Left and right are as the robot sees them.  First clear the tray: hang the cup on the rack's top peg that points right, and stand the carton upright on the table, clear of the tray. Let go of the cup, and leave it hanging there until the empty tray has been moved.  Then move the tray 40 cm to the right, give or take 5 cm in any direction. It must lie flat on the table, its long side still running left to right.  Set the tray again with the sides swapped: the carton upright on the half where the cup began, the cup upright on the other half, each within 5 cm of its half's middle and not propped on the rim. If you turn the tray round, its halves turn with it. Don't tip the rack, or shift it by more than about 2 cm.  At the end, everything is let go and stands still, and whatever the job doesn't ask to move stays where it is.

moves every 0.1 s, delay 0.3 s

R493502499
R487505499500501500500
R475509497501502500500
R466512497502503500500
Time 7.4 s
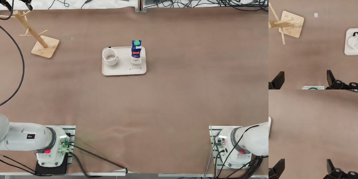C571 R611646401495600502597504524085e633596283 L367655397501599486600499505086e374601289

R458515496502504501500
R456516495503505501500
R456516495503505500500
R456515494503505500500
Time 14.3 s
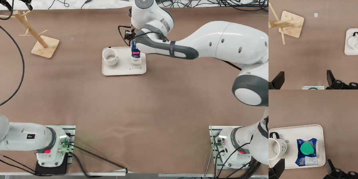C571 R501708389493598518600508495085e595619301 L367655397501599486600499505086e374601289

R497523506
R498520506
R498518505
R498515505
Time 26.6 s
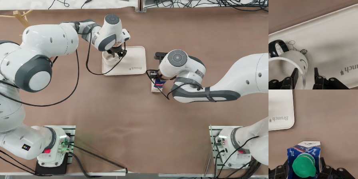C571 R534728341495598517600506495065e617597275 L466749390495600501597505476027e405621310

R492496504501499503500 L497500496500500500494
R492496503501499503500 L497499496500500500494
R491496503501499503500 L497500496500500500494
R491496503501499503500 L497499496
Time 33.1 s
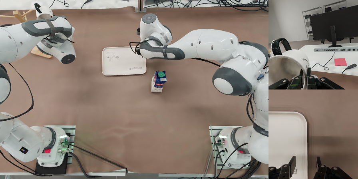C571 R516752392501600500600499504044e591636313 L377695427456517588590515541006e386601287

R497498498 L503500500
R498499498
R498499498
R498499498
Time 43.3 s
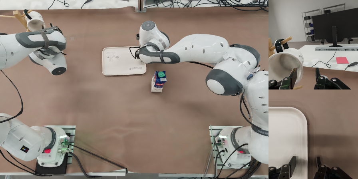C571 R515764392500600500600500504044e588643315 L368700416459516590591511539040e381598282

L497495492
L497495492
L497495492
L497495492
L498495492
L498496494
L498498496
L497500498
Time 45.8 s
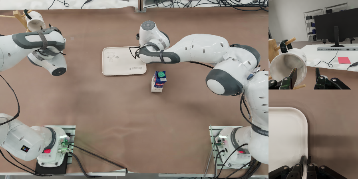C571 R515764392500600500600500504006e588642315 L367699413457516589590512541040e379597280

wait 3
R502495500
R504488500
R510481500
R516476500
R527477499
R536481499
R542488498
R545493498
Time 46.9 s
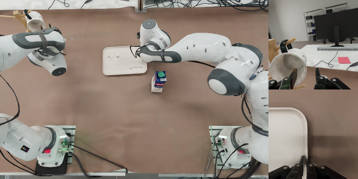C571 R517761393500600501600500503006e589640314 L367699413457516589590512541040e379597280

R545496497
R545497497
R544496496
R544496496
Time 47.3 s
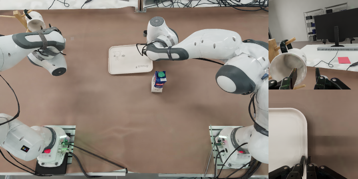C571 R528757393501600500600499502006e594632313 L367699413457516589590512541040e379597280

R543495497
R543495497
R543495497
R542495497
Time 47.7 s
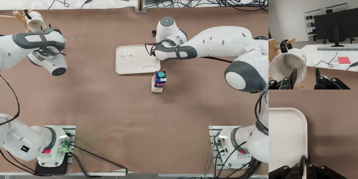C571 R541758393501600500600499502006e599627313 L367699413457516589590512541040e379597280

R542495498
R541495498
R541495498
R540494498
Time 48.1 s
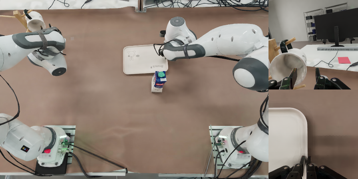C571 R553758393502600500600498502006e604622312 L367699413457516589590512541040e379597280

R540494498
R540494499
R539494499
R539494500
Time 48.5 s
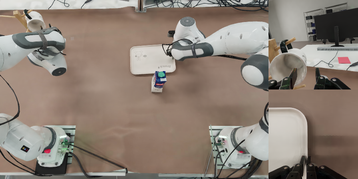C571 R566758393502600500600498502006e609618311 L367699413457516589590512541040e379597280

R539494500
R538494500500500503494
R538494500500500503494
R538494500500500503494
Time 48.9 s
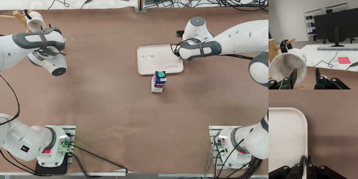C571 R579758393503600500600497503006e614615310 L367699413457516589590512541040e379597280

R537494500500499503494
R537494501500499503494
R537494501501499504494
R536494502501499504494
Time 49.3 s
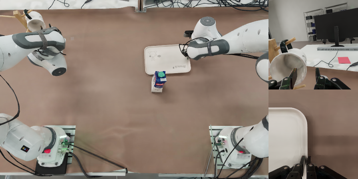C571 R591758392503600499600497502006e619613310 L367699413457516589590512541040e379597280

R533495502501499503494
R530497502501499503494
R518496502501499503494
R513500503501499503494
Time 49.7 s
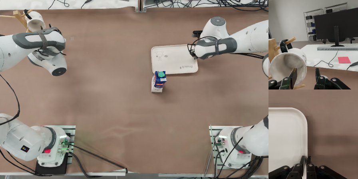C571 R604758392503600499600497502006e623612309 L367699413457516589590512541040e379597280

R510502503501499503494
R507501504501499503494
R508504504501499503494
R507506505501499503494
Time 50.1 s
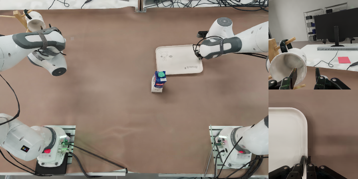C571 R611758392503600499600497502006e625611309 L367699413457516589590512541040e379597280

R506506506501499503494
R505508506
R505510507
R504510507
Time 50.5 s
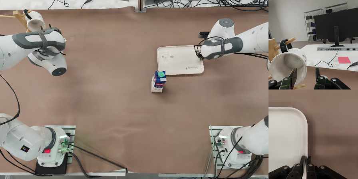C571 R613759391502600499600498502006e626611309 L367699413457516589590512541040e379597280

R503512508
R503514509
R502513509
R502511509
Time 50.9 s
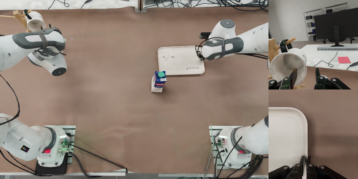C571 R614760391502600499600498501006e627611310 L367699413457516589590512541040e379597280

R502509509
R501507509
R501506509
R499504508
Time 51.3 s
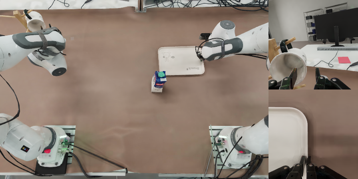C571 R615762390502600499600498501006e627612310 L367699413457516589590512541040e379597280

R498502508
R497501508
R497501508
R497501508
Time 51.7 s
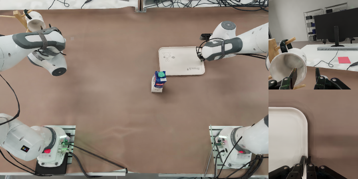C571 R616763391501600499600499502006e627613311 L367699413457516589590512541040e379597280

R497501508
R497501507
R498501505
R498501503
R498501500
R499501499
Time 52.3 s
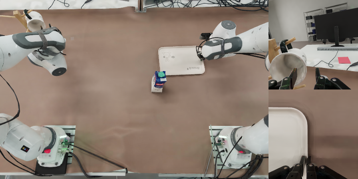C571 R615763392500600500600500503006e627613312 L367699414457516589590512541040e379597280

R499501499
R499501499
R499501499499501500534
R499501499499501500534
R499501499499501500534
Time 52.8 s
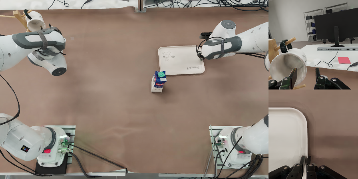C571 R615763393500600500600500503006e627613312 L367699414457516589590512541040e379597280

R499501498499501500523
R499500497499501500510
R499499497
R499498497
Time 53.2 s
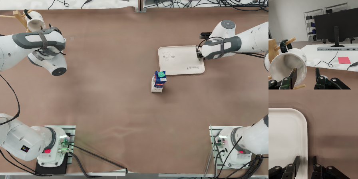C571 R615764393500600500600500503035e627614313 L367699414457516589590512541040e379597280

R499498497
R499498497
R499498497
R499498497
R499498497
R499491497
R499484498
R498472497
R497461496
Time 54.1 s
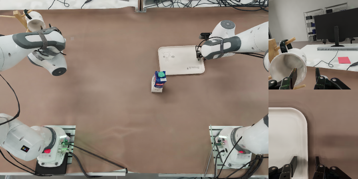C571 R615764393500600500600500503040e627614313 L367699414457516589590512541040e379597280

R488455490502501500540
R481454484503501501540
R474458475503501501540
R471463468503501501532
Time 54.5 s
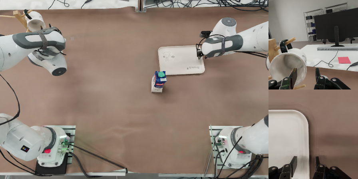C571 R615761394500600499600500503040e627612311 L367699414457516589590512541040e379597280

R470466465503501500520
R471467465503501500507
R473466466504501500500
R474466467504501500500
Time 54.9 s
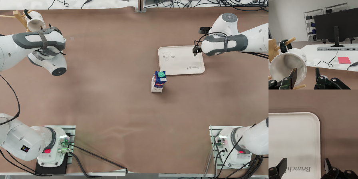C571 R606748391498600502600502501081e627606302 L367699414457516589590512541040e379597280

R476466467504501500500
R476466467504501500500
R477466468504501499500
R477466469504500499500
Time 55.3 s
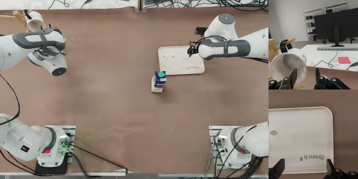C571 R595740384496600504600504499085e626601293 L367699414457516589590512541040e379597280

R477467469505500499500
R477467470505500499500
R478468470505501499500
R479468471505501499500
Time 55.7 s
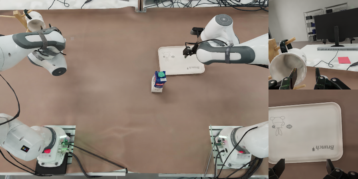C571 R585731377495600507600506497085e627597284 L367699414457516589590512541040e379597280

R479468472505501499500
R479468472505500499500
R478470472505500499500
R477471472506500498500
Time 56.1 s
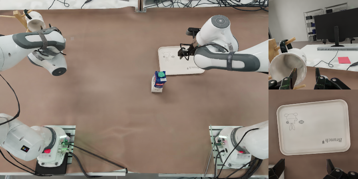C571 R574722370493599510600507496085e628595276 L367699414457516589590512541040e379597280

R477474472506500498500 L499502502499499502500
R476476471505501498500 L497504503498499505500
R475480471505500499500 L496506504497498508500
R474482473505500499500 L494508505497498510500
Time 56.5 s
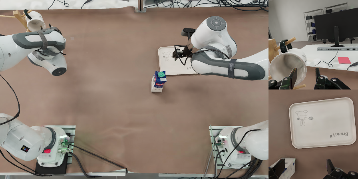C571 R564714363492599512600508495085e629593269 L367699414457516589590512541040e380598280

R473484474504500498500 L494508505497498512500
R472486475504500498500 L494508506497498512500
R472488478504500498500 L494508505496498512500
R472490480504500498500 L494507506496498512500
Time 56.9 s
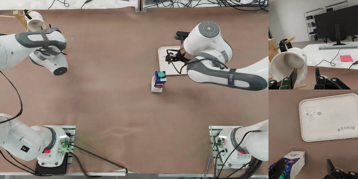C571 R553709355492599514599509494085e629593265 L366701414455515588589517542040e381598283

R476492484503500498500 L493505508497498512500
R478494487503500498500 L492505511498498511500
R487496495503499498500 L494503509498498508500
R488498497503499498500 L493502511498499505500
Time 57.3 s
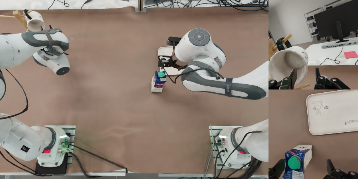C571 R543707346492598515599509494085e628593263 L365704416453514587586528543040e383600287

R488499498 L492500512499499504500
R490500499 L491499509499499503500
R489500499 L489499509499499503500
R489501500 L488500509
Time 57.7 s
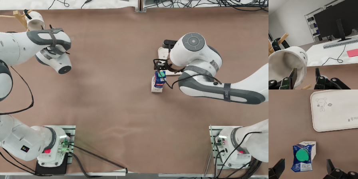C571 R539706342492598516599509494085e628593262 L364705419451512586584533543040e386602291

R490502501 L489500508
R489502501 L490500508
R489502501 L490500508
R491502502 L491500507
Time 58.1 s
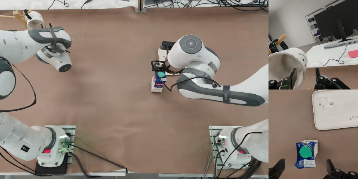C571 R536705340492598516599509494085e627593262 L362705421450511586583533544040e386603293

R491501502 L491500507
R491501501 L491501508
R492501502 L492500507
R494502503 L493500505
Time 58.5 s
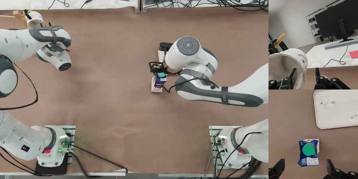C571 R534705339492598516599509494085e626593262 L361705423450510586583534545040e387604294

R495502505 L494500503
R497502506 L494500502
R497501506 L494499502
R497501506 L494499502
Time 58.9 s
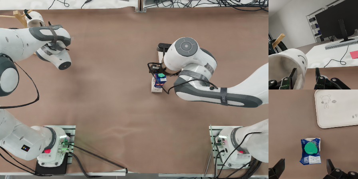C571 R533705338492598516599509494085e626593263 L360706424449510586583534545040e387604295

R497501505 L494499502
R497501505 L494499502
R497502505 L494499502
R497502505 L495499502
R497502505 L498499502
R497501505
R497501505 L502499500
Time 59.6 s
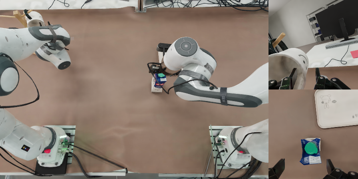C571 R533705338492598516599509494085e626593263 L359706425449511585583534545040e387604295

R497501504 L502499500
R498501504 L502499500
R498501504 L502499500
R498501503 L502499500
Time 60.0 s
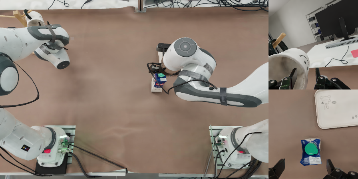C571 R532705338493598517599509494085e626593263 L358706425449511585582535544040e387604295

R499501502
R500501502
hold
hold
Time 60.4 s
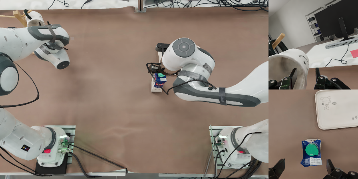C571 R532705339493598518600508495085e625593264 L359706425450511586583536544040e387604295

hold
hold
hold
hold
hold
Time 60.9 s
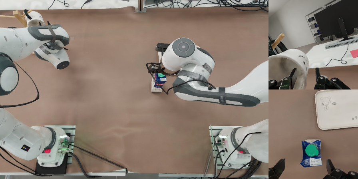C571 R532706339493598518600508495085e625593264 L359706425450511586583536544040e387604295

R502505500
R504510499
R506516499
R507521499
R506526500 L500500499500500500460
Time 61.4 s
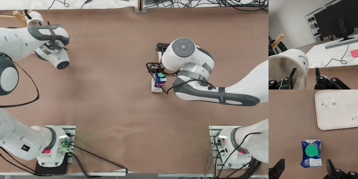C571 R532706339494598518600507495085e625593265 L359706425450511586583536544040e387604295

R505529501 L500500499500500500460
R503530502 L500500499500500500461
R502530503 L500500499500500500476
R501527503 L500500499500500500490
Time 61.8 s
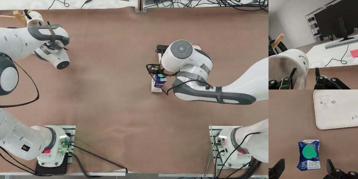C571 R533711340495598517600506495085e623594267 L359706425450511586583536544032e387604295

R501525503 L501501499500500499494
R502521503 L501501499500500499494
R502518502 L501501499500500499494
R503512502
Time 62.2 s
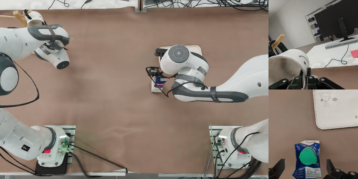C571 R533719341495598517600506495085e620595271 L359705425450511586583536544006e387604295

R503510501 L502498499
R503509501 L502496499
R502507501 L502496499
R502508501 L503494499
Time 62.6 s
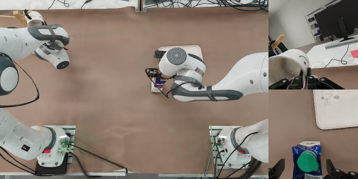C571 R533724341496598517600505495085e618596275 L359705425450511586583536544006e387604295

R502508501 L503492499
R502507501 L503490499
R503505500 L503488499
R503502500 L503488499
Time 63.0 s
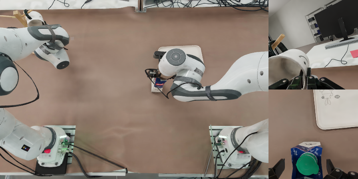C571 R533726342496598517600505495085e617597276 L359705425450511586583536543006e386604295

R503501500 L502489499
R502500500 L501489499
R502500500 L501489499
R502500500501499503460 L501489499
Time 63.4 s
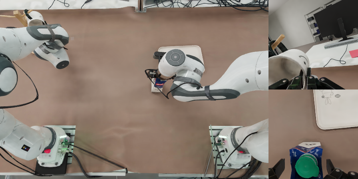C571 R533728342496598517600505495085e617597277 L360705425451512586583535543006e386604295

R502500500501499503460 L501489499
R503500500501499503460 L501489499
R503501500500499502460 L501489499
R505502499500499502460 L500490499
